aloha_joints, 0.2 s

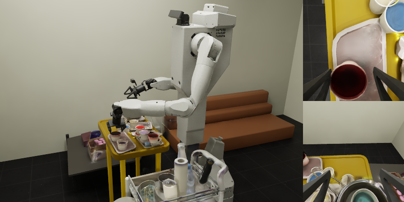R joints 32 -4 -4 127 -5 -26 0, 441 -249 226, 93 0 -36, 0 -100 0, 89. L joints 29 19 -41 -73 -34 27 74, 598 41 73, 1 -34 -94, -100 -2 0, 78. Camera 942 1774 937, -31 -89 -34, -94 33 0
[0.503, 0.323, -0.722, -1.276, -0.591, 0.475, 1.293, 0.87, 0.558, -0.063, -0.062, 2.215, -0.084, -0.462, -0.005, 0.99]

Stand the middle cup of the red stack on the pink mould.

[0.514, 0.359, -0.722, -1.374, -0.598, 0.542, 1.365, 0.89, 0.558, -0.063, -0.062, 2.215, -0.084, -0.462, -0.005, 1.00]
